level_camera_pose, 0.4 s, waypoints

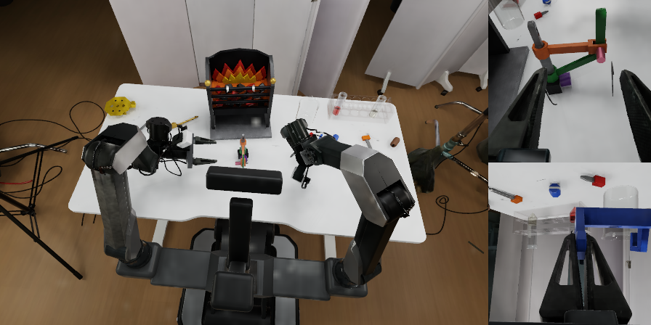R 236 760 495, 36 70 61, -86 0 51, 7. L -96 766 483, 98 19 7, 5 14 -99, 60. Camera 902, 1 87 50, 100 -1 0
R559690374536570561414500551007 L476691371598519507505514401060

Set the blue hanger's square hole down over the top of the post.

R525679380502567574400499504000
